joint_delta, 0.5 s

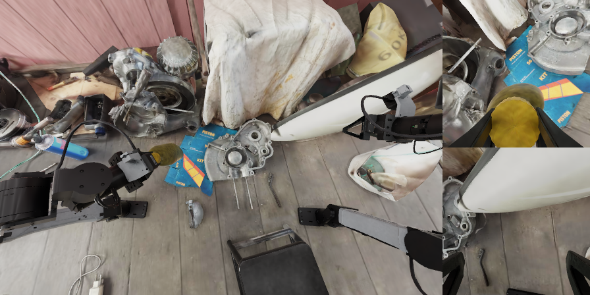R joints -6 80 100 -89 -15 -4, 273 -425 292, 38 21 -90, 5 -98 -21, 98. L joints -70 58 69 -59 -26 4, 159 217 279, 62 -43 -66, -76 -54 -37, 38. Camera 53 2 704, 34 2 -94, 4 -100 0

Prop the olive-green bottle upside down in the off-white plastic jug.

R578535532474361587500 L406546460623405645462
